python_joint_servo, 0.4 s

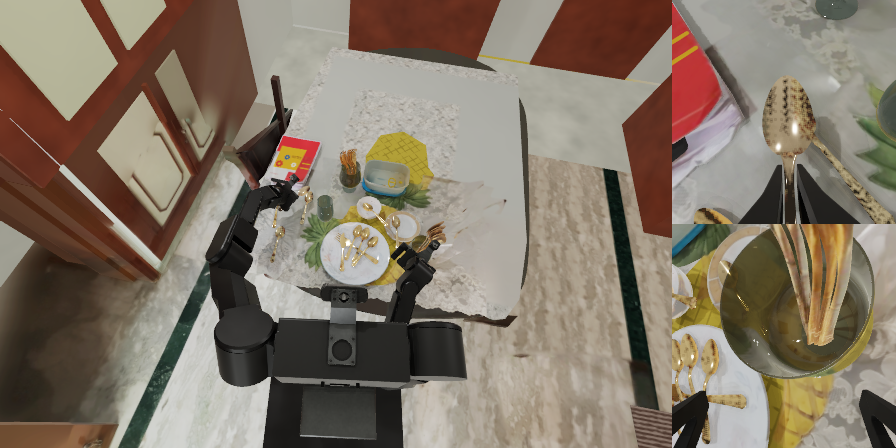R joints -2 -10 -11 -119 0 -24 81, 373 -239 119, 60 -3 -80, -52 -78 -36, 99. L joints 55 -22 -49 33 34 -40 -23, 650 190 67, 51 -48 -71, -74 -67 -7, 9. Camera -132 13 1248, 49 1 -87, 4 -100 1
right.servo_j([-0.033, -0.183, -0.188, -2.069, -0.002, -0.424, 1.416])
right.gripper.move(0.099)
left.servo_j([0.954, -0.376, -0.864, 0.575, 0.594, -0.695, -0.408])
left.gripper.move(0.009)

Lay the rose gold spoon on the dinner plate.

left.servo_j([0.957, -0.377, -0.860, 0.567, 0.601, -0.704, -0.405])
left.gripper.move(0.000)
